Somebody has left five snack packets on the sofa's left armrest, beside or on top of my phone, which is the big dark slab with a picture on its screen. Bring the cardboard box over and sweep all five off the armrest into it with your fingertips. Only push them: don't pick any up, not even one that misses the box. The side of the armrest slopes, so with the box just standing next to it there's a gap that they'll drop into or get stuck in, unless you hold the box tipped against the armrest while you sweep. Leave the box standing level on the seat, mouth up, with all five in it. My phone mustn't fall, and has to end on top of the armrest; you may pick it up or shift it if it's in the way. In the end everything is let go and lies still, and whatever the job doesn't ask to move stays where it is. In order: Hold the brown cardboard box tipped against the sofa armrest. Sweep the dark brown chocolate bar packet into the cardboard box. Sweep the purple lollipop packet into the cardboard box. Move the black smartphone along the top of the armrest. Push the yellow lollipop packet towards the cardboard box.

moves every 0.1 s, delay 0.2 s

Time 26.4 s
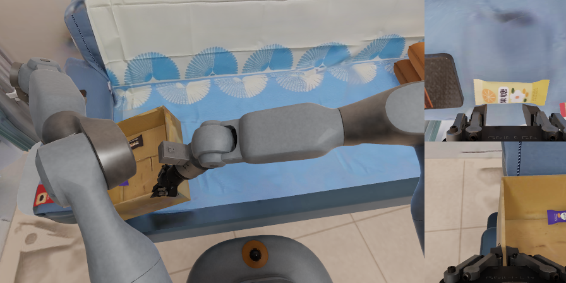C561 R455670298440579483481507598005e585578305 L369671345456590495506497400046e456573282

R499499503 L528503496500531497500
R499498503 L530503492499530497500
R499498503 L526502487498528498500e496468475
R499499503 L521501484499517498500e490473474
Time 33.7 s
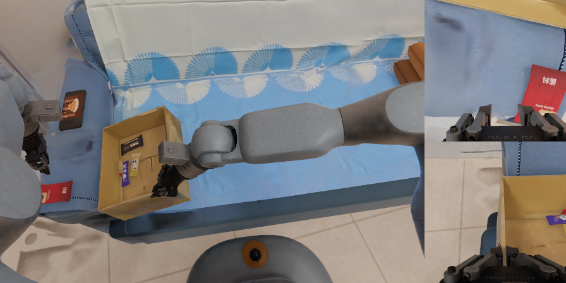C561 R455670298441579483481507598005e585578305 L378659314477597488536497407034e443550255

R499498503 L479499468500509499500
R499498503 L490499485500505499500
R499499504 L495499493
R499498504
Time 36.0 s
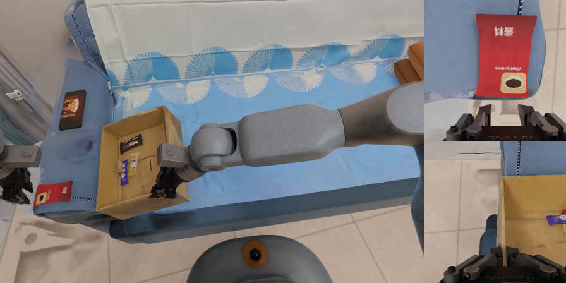C561 R455669297440578485483505598005e585578305 L369669298475596491520496402034e437549245

R501501498 L533501505500491500500e506494499
R501501498 L533501504500491500500e505495499
R500501497 L534501507501491499500
R500501497 L532501508500491500500
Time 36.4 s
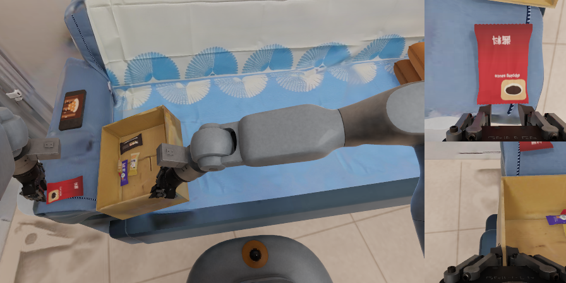C561 R455669297440579485483505598005e585578305 L380668299475596488532496405034e441546246

R501501498 L530503510500495500500
R501501498 L529505511
R500501498 L529508510
R500501498 L529508511
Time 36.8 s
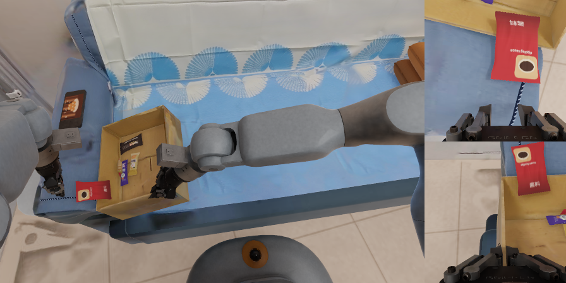C561 R455669297440579485483505598005e585578305 L391668303476596486541497409034e444544248

R500501498 L522501508e502500503
R500501498 L514493505e501498498
R500501498 L506473506
L503456508
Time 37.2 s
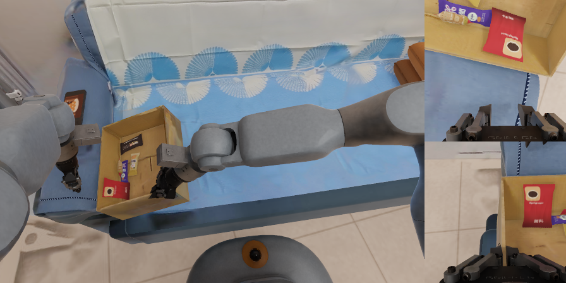C561 R455669297440579485483505598005e585579306 L400669306477596485541496409034e447543250

L499455519502510500540
L498463525503519499540
L499468530503523499540e495497488
L499466535504524499538e493500490
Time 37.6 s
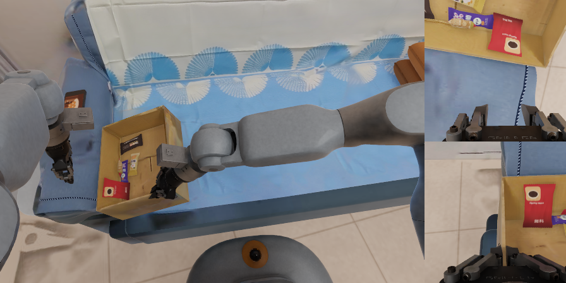C561 R455669297440579485483506598005e585579306 L401655310476596488532496405053e449539246

L501474530504519498526
L500480522503513499515
L500491511501507499500
L501496505
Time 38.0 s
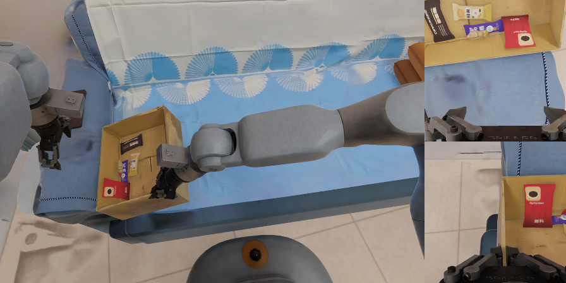C561 R455669297440579485483506598005e585579306 L400643322476597499502499400099e448538243

hold
L502501501
L502501501
L501501501
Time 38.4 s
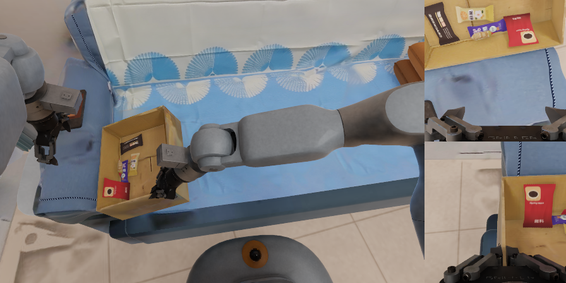C561 R455669297440579485483506598005e586579306 L400641323476597501498500400101e447538242

hold
hold
L501502500
L501502500
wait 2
R506505506499500504496
R511510512498500508496
R517516518498501511496
R520518522498502511496
R522520523498502511496e540540506
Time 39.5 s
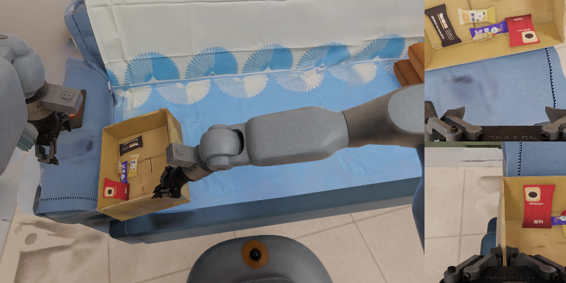C561 R457672298434573483481506598005e591583307 L400641324476597501498500400101e447538243

R521520523498501512496e539545503
R515515518497502511496
R511511515498502509496
R508509512499501506496
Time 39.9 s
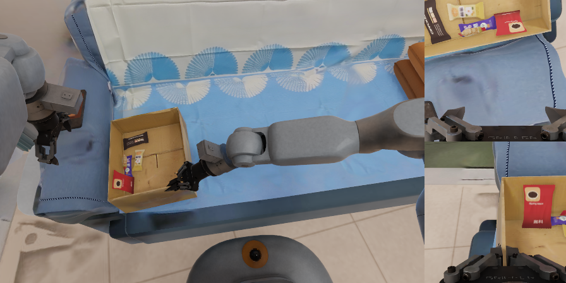C561 R464679306423561481480505598005e604596309 L400641324476597501498500400101e447538243

R507510512499501503496e512519498
R506510512500501503496e510520498
R505509512500502504496
R505510511500502504496
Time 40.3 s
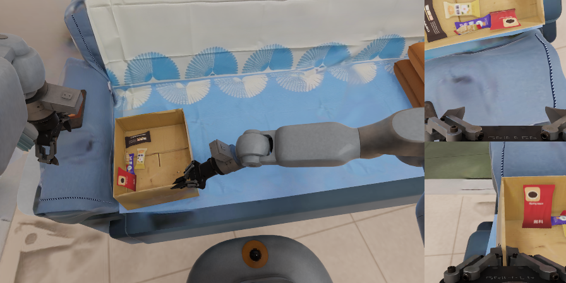C561 R467683309419555480479506598005e610604309 L400641324476597501498500400101e447538243

R505511510500501504496
R504508509500501502526
R503505507500502500526
R503502506500501499521
